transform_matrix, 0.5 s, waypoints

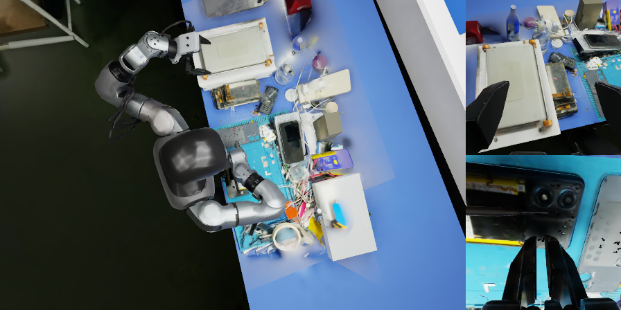R 139 -16 26, -1 -2 -100, 9 100 -2, 6. L 155 286 272, 77 -29 -57, -34 -94 3, 82. Camera 122 -50 1225, 1 5 -100, 94 -34 -1
right matrix: -0.996 0.089 -0.015 0.139 0.089 0.996 -0.016 -0.016 0.013 -0.017 -1.000 0.026; gripper: 0.006
left matrix: 0.547 -0.337 0.767 0.155 -0.170 -0.941 -0.293 0.286 0.820 0.030 -0.572 0.272; gripper: 0.082

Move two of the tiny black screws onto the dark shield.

right matrix: -0.996 0.088 -0.002 0.135 0.088 0.996 -0.008 -0.011 0.001 -0.009 -1.000 0.022; gripper: 0.001
left matrix: 0.547 -0.338 0.766 0.155 -0.170 -0.941 -0.293 0.286 0.820 0.030 -0.572 0.272
